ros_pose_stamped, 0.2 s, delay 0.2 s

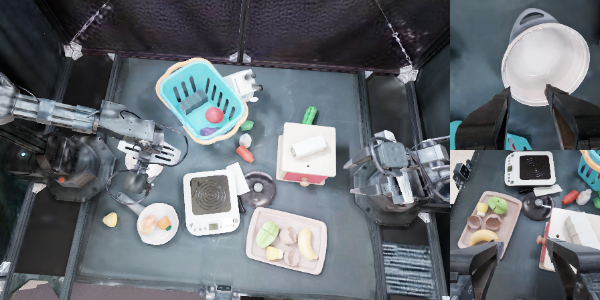R -36 -266 252, -11 66 -74, 99 16 0, 48. L 24 228 102, 3 17 -98, 17 97 18, 34. Camera -234 21 923, 34 1 -94, 7 -100 2
right_pose: {position: {x: -0.0364, y: -0.2656, z: 0.2517}, orientation: {x: -0.605, y: -0.712, z: -0.231, w: 0.273}}
right_gripper: {position: 0.0481}
left_pose: {position: {x: 0.0239, y: 0.2284, z: 0.1021}, orientation: {x: 0.086, y: 0.992, z: 0.089, w: 0.009}}
left_gripper: {position: 0.0345}

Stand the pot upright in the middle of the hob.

right_pose: {position: {x: -0.0365, y: -0.2627, z: 0.2426}, orientation: {x: -0.608, y: -0.716, z: -0.223, w: 0.261}}
right_gripper: {position: 0.0491}
left_pose: {position: {x: 0.0247, y: 0.2249, z: 0.1032}, orientation: {x: 0.087, y: 0.992, z: 0.090, w: 0.006}}
left_gripper: {position: 0.0339}
